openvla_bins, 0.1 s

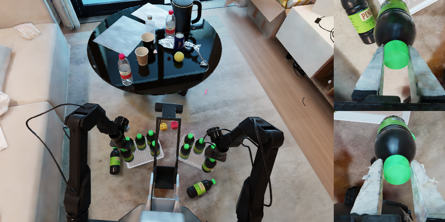R 253 260 1057, 2 47 88, 95 27 -16, 30. L -247 216 1105, 1 53 85, 98 16 -11, 30. Camera 1309, 2 -53 -85

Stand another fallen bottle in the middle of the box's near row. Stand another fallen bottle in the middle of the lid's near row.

120 119 133 127 142 149 49 138 127 130 128 145 153 48
